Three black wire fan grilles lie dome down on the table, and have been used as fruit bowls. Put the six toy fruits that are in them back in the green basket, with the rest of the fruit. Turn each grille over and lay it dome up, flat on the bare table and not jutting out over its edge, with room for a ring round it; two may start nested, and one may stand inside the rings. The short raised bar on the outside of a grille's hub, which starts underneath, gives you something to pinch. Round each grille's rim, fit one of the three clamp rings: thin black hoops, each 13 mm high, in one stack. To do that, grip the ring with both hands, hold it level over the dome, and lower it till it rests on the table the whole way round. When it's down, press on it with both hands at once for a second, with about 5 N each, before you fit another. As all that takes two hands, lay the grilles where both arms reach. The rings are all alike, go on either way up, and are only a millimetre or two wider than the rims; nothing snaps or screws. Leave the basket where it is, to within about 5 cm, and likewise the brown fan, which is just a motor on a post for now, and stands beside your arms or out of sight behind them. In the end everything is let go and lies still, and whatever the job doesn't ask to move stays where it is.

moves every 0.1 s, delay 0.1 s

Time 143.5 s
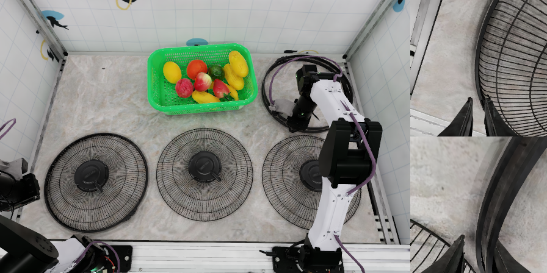C565 R578712354500600495542505590023 L379696290498600505590500543011

R500494507504500500500
R500494506504500500500
R500494507504500500500
R500494506504500500500
R500494504503500500500
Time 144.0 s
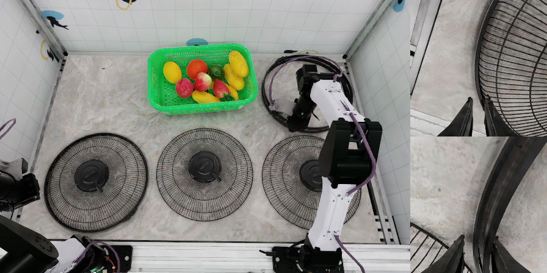C565 R578712355500600496542504591023 L379696290498600505590500543011

R499494503
R500494501
R500494501
R500496500
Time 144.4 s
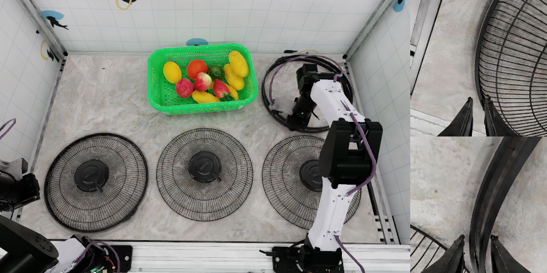C565 R578711356500600498542502591023 L379696290498600505590500543011

hold
hold
hold
hold
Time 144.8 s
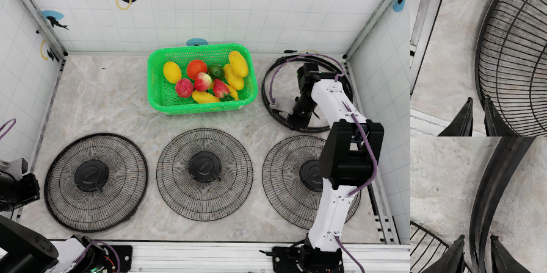C565 R578711356500600498542502591023 L379696290498600505590500543011

hold
R499500498
R498499497
R498499497500500500490
R498498499501500500490
R498497501501500500495
R498498501
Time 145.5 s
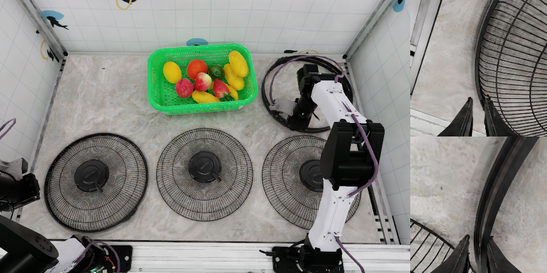C565 R578711355500600498543502590014 L379696290498600505590500543011

R498498501
R498498501
R498498501500500500486
R498498501500500500486
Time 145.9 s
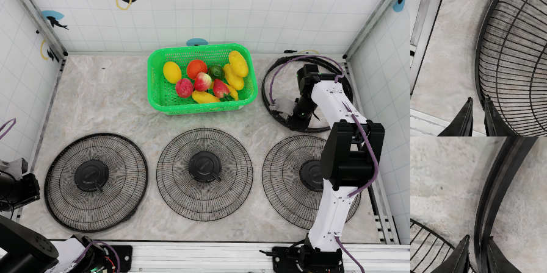C565 R578711355500600498543502590004 L379696290498600505590500543011

R499498501
R499498501
R499498501
R499498501
R499498501
hold
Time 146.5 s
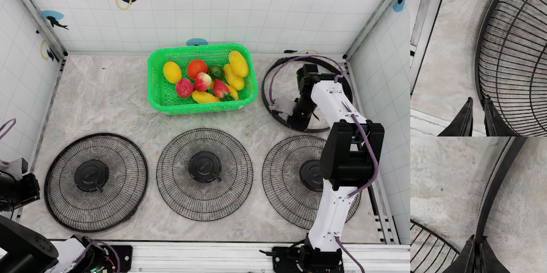C565 R578711355500600498543502590004 L379696290498600505590500543011

hold
hold
hold
hold
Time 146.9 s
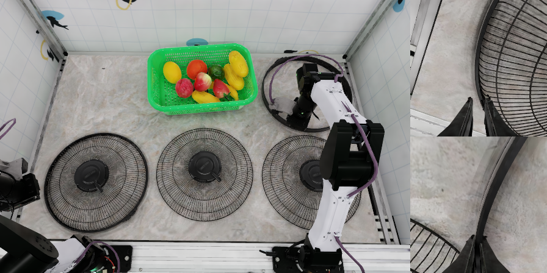C565 R578710355500600498543502590004 L379696290498600505590500543011

hold
R502487497
R503473494
R503459491
R504448488
R505449486502497500497
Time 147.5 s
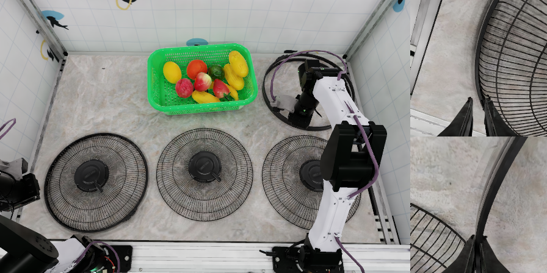C565 R578701354500600498543502590004 L379696290498600505590500543011

R505455484502495500497
R504463477502491501497 L505494502499504501500
R502466474503487500497 L511488505497508501500
R499466461505480500497 L525483511496512501500
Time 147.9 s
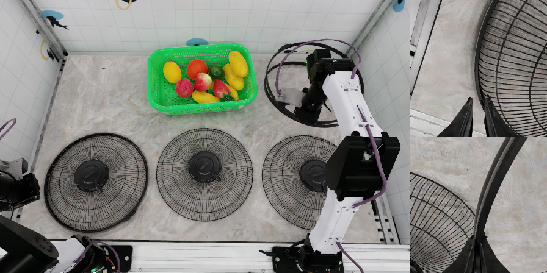C565 R577687350500600503538497593004 L380696291497600505591500541011

R496467448506474500497 L536479514496514501500
R491474438508468500497 L548480514495513500507
R488479437511464499497 L552479513495510501507
R483490439512461499497 L553480513496507501508
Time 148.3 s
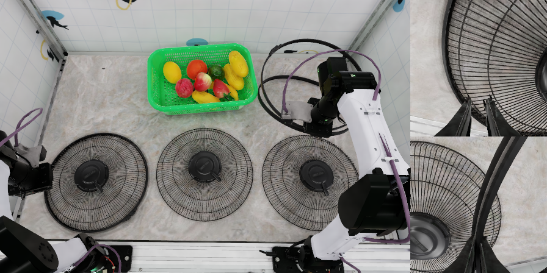C565 R576676329499600509515492599004 L393691299497600502597502522017

R477497443512459498497 L552482513496505502500
R473505447511458498497 L551484512497504502506
R470510447510457498497 L552485514497503502500
R466517450508457498497 L551487514496503501507
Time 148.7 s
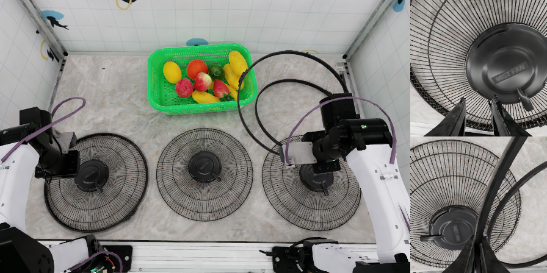C565 R568673306495598518475481595004 L411686307495600503599504509024

R462521452506457497497 L551491515495503501505
R454529462500458496497 L551493514495503501507
R450535471496460494497 L551494514496503502505
R448541490490466491497 L550494514497504502507
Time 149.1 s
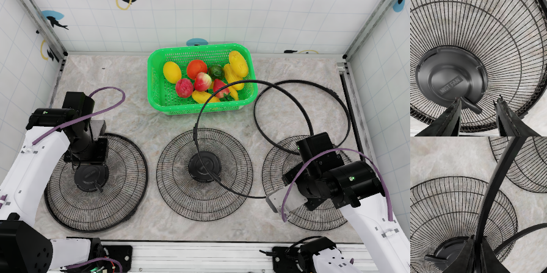C565 R554679289489598516434480573004 L430683315496600502600504499032

R448544506488473488497 L550494515497505501505
R457540519490481488497 L549496514497506501500
R463531525493487490497 L550497514497508500500
R477514522500492496497 L547499510496509499500
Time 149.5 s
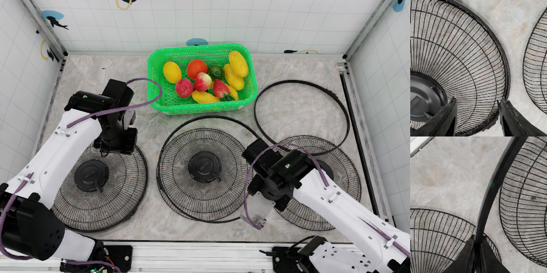C565 R539691289500600497417502555004 L448682323496600503599504488036

R487506516503495499497 L543501508496510498500
R496505508502496499497 L533502503495509498500
R499506506501497499497 L527502500495508497500
R499506506501497499497 L516502495495505498500
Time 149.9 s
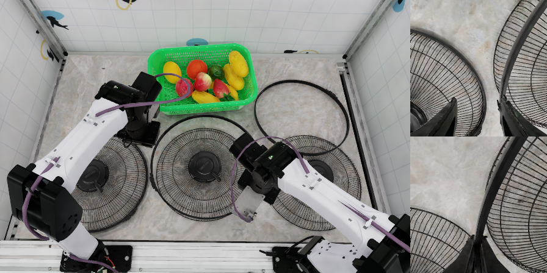C565 R537691292500600498416501554004 L460682328498600504598503478036

R499506506501497499497 L509501493495503499500
R499506505 L504501491495503499500
R499505504 L503501492495502499500
R500503502 L503502492495502500500
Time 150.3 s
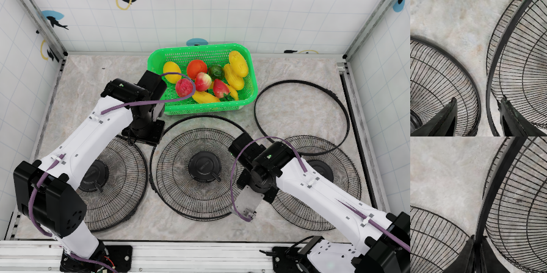C565 R536692293501600499414501552004 L461682328498600503597502477036

L503501492496502500500
L502501493496502500500
L502501495497502500500
L501500497
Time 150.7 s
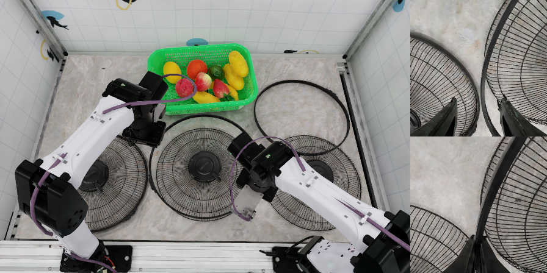C565 R536692294501600499414501551004 L462682326499600500597501476036

hold
hold
hold
hold
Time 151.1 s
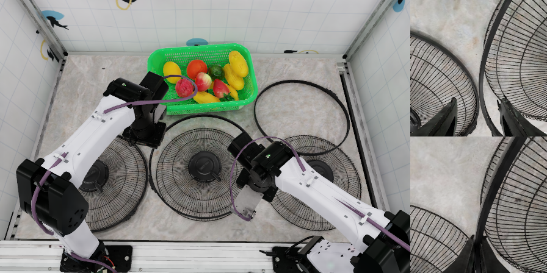C565 R536692294501600499414501551004 L462682326498600499597501475036

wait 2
L500508499
L501515497
L501522497
L501525498
L501523503503499498500
L502522505504499498500
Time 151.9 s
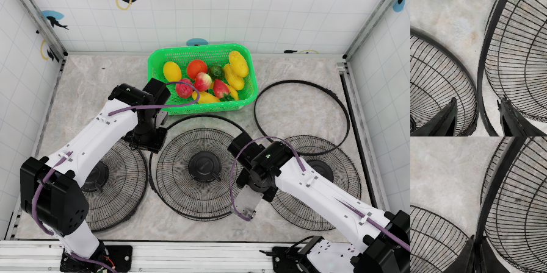C565 R536692294501600499414501551004 L461688323497600495597502474036

L502515506504499498500
L502509506504499498500
L502505505504499498500
L501505503503499498500
